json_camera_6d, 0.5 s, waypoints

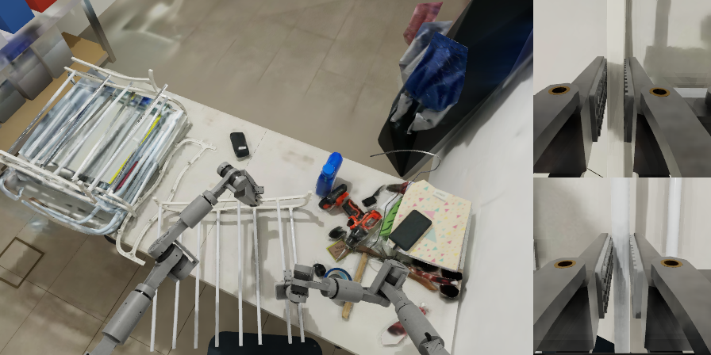R 66 373 1201, -4 20 98, 100 -5 6, 10. L -31 87 1324, 30 34 89, 5 93 -37, 10. Camera 1307, 2 -49 -87
{"right": {"position": [0.066, 0.373, 1.201], "rotation": [-0.064, -0.979, 0.194, 0.997, -0.054, 0.056], "gripper": 0.010}, "left": {"position": [-0.031, 0.087, 1.324], "rotation": [0.954, -0.152, -0.258, 0.047, 0.927, -0.372], "gripper": 0.010}}

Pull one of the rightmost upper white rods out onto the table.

{"right": {"position": [0.066, 0.384, 1.197], "rotation": [-0.068, -0.977, 0.202, 0.997, -0.057, 0.061], "gripper": 0.000}, "left": {"position": [-0.031, 0.087, 1.324], "rotation": [0.954, -0.172, -0.247, 0.071, 0.926, -0.371], "gripper": 0.000}}
